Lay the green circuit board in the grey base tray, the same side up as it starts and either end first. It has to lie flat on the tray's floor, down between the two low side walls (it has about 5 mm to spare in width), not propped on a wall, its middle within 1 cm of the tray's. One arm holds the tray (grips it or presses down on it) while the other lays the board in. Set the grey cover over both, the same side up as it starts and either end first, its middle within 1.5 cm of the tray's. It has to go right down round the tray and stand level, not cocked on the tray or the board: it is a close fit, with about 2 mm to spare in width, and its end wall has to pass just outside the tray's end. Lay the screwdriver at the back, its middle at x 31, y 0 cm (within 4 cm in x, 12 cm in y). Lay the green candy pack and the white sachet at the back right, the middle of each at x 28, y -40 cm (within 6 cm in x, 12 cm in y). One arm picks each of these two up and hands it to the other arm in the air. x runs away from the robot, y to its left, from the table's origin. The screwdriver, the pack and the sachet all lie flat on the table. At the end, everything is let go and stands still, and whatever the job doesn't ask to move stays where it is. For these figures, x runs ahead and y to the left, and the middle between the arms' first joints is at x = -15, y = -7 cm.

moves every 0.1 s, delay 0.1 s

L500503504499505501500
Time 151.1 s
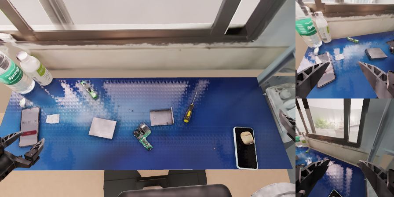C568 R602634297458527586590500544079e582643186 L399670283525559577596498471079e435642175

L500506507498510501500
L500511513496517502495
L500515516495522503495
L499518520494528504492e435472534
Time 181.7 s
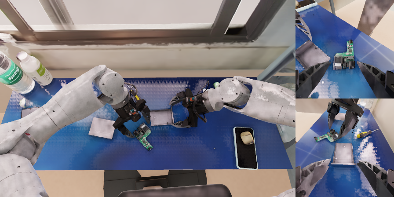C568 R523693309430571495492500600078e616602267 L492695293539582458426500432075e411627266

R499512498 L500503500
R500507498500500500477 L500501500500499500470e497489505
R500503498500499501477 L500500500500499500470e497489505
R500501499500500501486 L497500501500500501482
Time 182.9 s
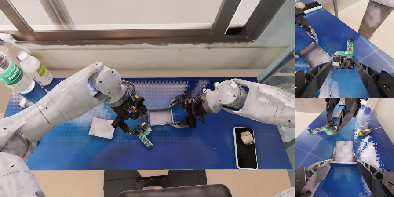C568 R523696308429570495492499600067e615604268 L492688294543582461434499425059e407622265

L495491516501467501490
L495500515500465500490
L497502514500466499490
L499508513500469499490
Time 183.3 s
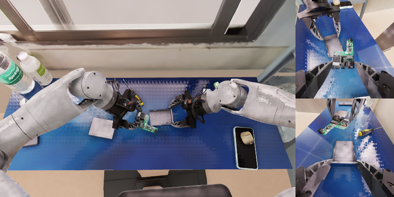C568 R523696308429570495492499600067e615604268 L490685302555582487477500403059e399618256

L502512511500471499490
L505515504499484500490
L507515498499497500490e506515497
L506509500e505511499
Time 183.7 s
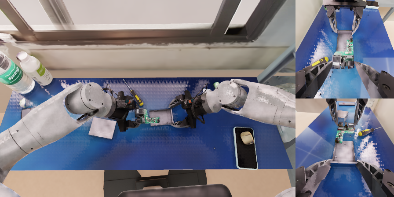C568 R523696308429571495492499600067e615604268 L490690306557582505508500400059e396621249

L502503500
hold
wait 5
L510500500500498500490
L519500499
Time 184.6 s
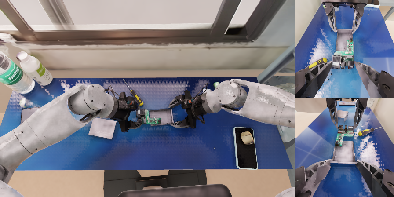C568 R523696308429571495492499600067e615604268 L492691306557582505509500400059e398624250

L527500496500498499490
L528501497500497499490
L521504496
L514505497
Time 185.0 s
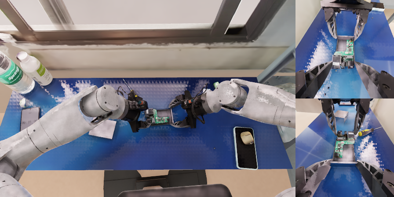C568 R523696308429571495492499600067e615604268 L501692306557582507512500401059e402628253

L505508499
L502509499
L500509499
L500508498
